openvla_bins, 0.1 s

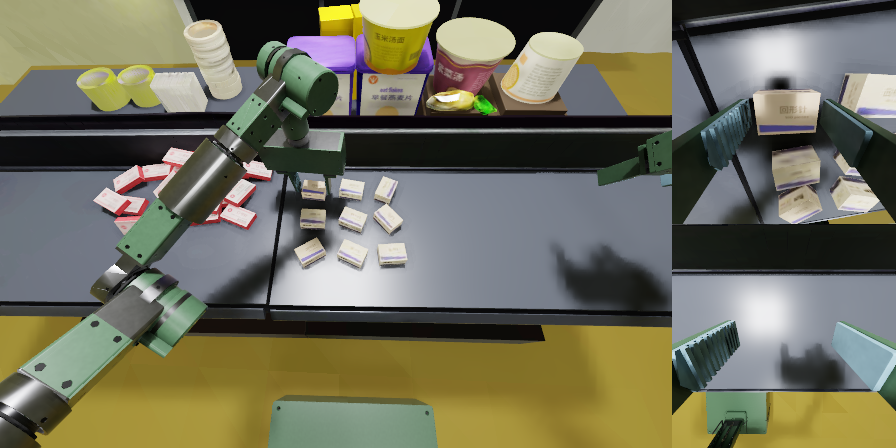R 454 -71 399, 2 11 99, 100 2 -3, 86. L -51 -85 599, 9 42 90, 98 10 -14, 65. Base. Head 14 41. Camera 520, -2 -46 -89

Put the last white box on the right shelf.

128 128 128 128 128 128 255 126 124 121 126 127 128 188 128 128 128 128 128
